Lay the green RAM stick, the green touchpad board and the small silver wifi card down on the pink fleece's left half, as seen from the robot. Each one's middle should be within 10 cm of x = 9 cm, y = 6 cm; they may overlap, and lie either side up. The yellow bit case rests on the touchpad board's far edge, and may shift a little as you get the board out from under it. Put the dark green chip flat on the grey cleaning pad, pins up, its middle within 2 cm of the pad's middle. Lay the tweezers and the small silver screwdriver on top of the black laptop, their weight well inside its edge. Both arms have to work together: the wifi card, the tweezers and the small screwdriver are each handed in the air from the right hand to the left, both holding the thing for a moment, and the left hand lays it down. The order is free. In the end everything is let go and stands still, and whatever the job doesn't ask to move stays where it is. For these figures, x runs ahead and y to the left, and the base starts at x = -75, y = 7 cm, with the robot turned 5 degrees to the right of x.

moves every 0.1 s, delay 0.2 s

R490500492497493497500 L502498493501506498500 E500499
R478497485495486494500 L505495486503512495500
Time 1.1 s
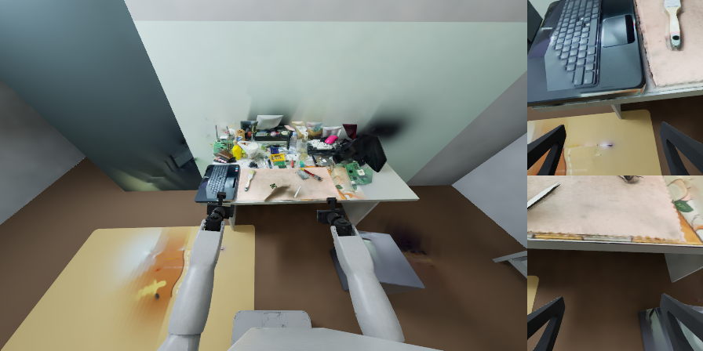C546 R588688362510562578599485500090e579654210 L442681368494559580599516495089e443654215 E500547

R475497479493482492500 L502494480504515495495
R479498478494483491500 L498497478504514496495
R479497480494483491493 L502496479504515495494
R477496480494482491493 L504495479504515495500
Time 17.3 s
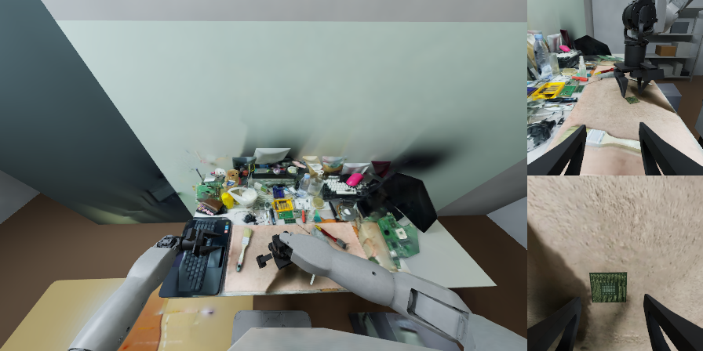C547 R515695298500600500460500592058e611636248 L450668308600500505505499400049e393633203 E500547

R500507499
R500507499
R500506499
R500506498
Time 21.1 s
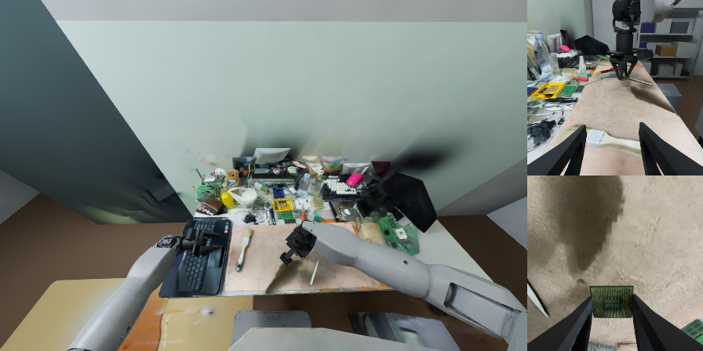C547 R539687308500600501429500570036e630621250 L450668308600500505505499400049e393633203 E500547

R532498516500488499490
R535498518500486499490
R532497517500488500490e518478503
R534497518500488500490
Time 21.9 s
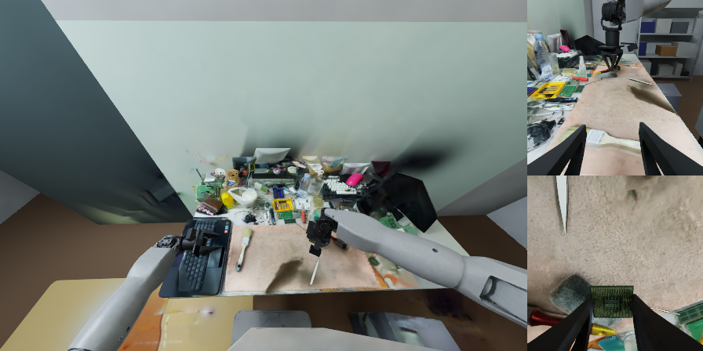C547 R563686319499600499407500537036e643608250 L450668308600500505505499400049e393633203 E500547

R518511509500494500490
R514509507500495500490
R509505505500497499490
R505505504
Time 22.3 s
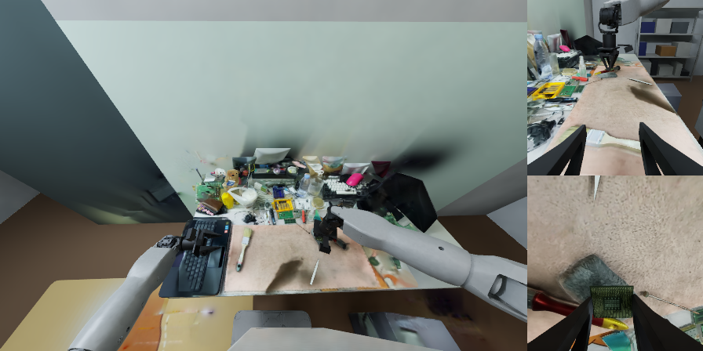C547 R568690321499600499404499529036e645606249 L450668308600500505505499400049e393633203 E500547

R501507502
R500509501
R499508501
R498507501
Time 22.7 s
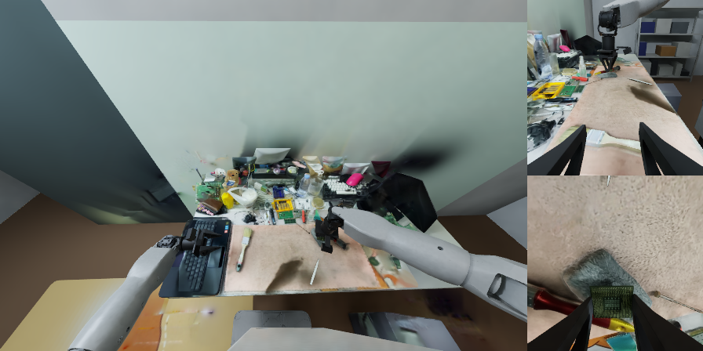C547 R571692322500600499404500529036e645606249 L450668308600500505505499400049e393633203 E500547

R498508501
R498507500
R499505499
R499502500
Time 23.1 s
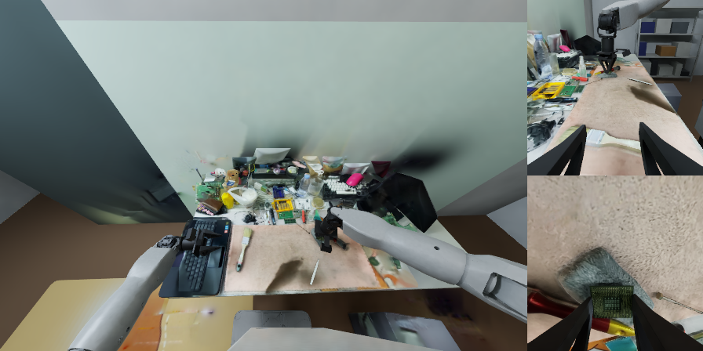C547 R571694323500600500404500529036e644606250 L450668308600500505505499400049e393633203 E500547

R499500501
hold
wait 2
R499501500500500500515
R500501499500500500515
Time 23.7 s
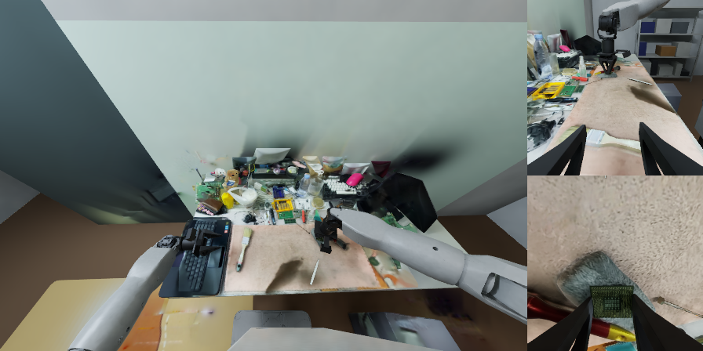C547 R570695323500600500404500529037e644607250 L450668308600500505505499400049e393633203 E500547

R498481502500497500510
R495461504500494500500
R486468509500488501495
R483481521502483501495
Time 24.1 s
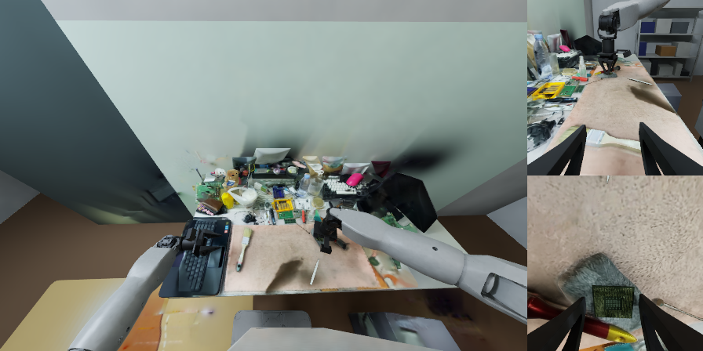C547 R569691320500600497403501524049e643606251 L450668308600500505505499400049e393633203 E500547

R481496520501481500493
R474499516500480501500
R474500514500480501493
R477499517500480500495
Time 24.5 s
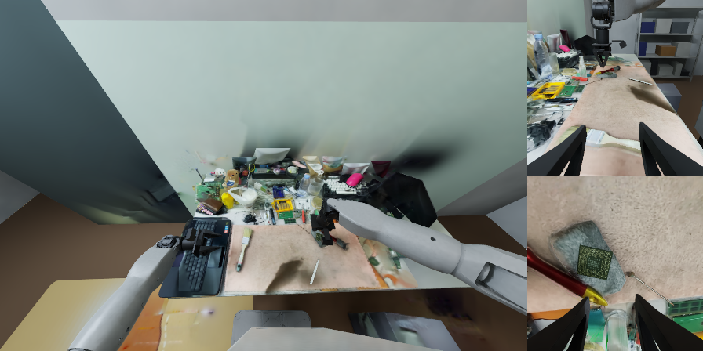C547 R561686329500600499400500495039e640606258 L450668308600500505505499400049e393633203 E500547

R478497519501481500493
R477496520501481500500e486487530
R478496517501483501494e490473537
R482495519501482500500e490461544
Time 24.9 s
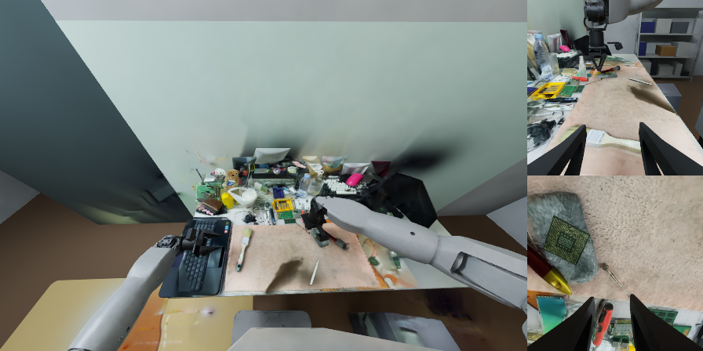C547 R554686333500600499404499473031e635605265 L450668308600500505505499400049e393633203 E500547

R486498523502485500500e489461543
R488502522502487499500e487468537
R491504519502490499500e487477529
R493505513501494500500e490488518
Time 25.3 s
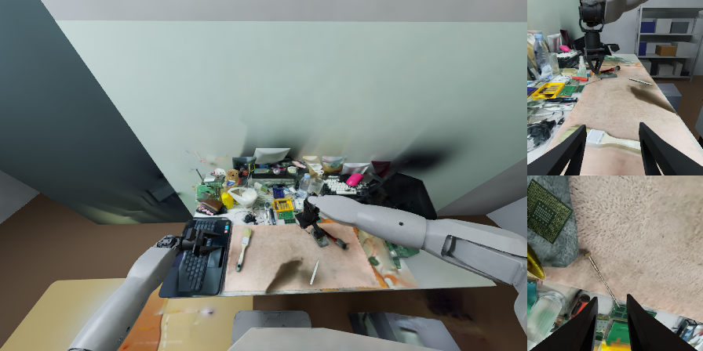C547 R549688336499600498409499458027e632599274 L450668308600500505505499400049e393633203 E500547

R497503509
R500507502
R503510499
R501509498
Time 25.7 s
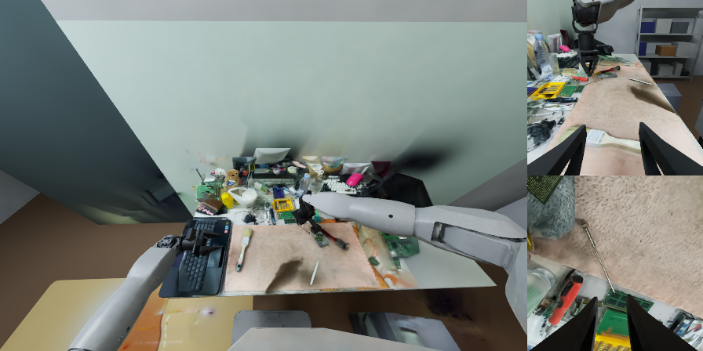C547 R546689340499600500412499453027e628594280 L450668308600500505505499400049e393633203 E500547

R500508498
R499507500
R499505500
R500503499
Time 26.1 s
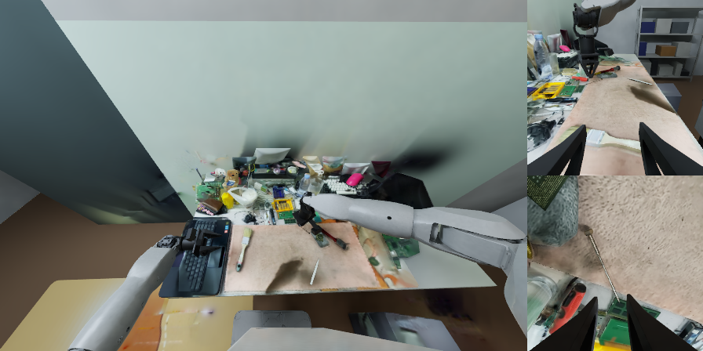C547 R547693340500600499412499453027e628595280 L450668308600500505505499400049e393633203 E500547

hold
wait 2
R502503498
R503505496500499500500
R504505495
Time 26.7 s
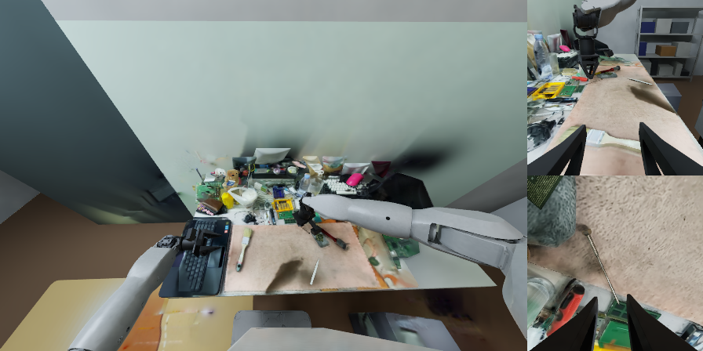C547 R547693340499600500412499453027e628596280 L450668308600500505505499400049e393633203 E500547

R504505495
R505505496
R505504497500499500500
R503506497
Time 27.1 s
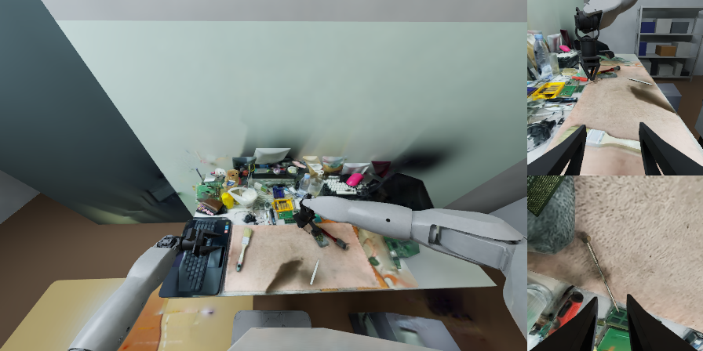C547 R548695339500600499412500452027e628596279 L450668308600500505505499400049e393633203 E500547

R502507498
R501506498
R501506499
R501505500
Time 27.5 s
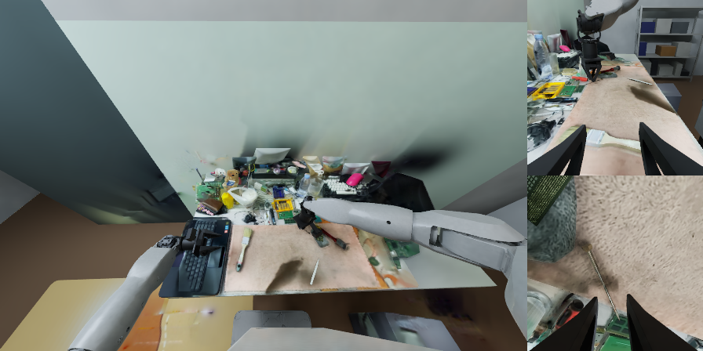C547 R549697337500600499413499451027e629597279 L450668308600500505505499400049e393633203 E500547

R501505501
R499505500
R500506500
R499505500
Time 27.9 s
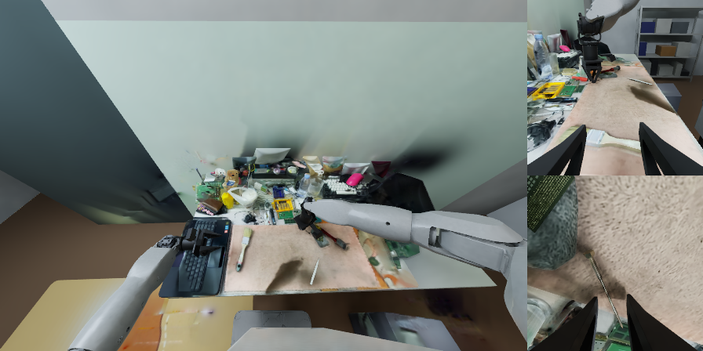C547 R550699338500600499413499451027e628597278 L450668308600500505505499400049e393633203 E500547

R500505500
R500500500
hold
hold
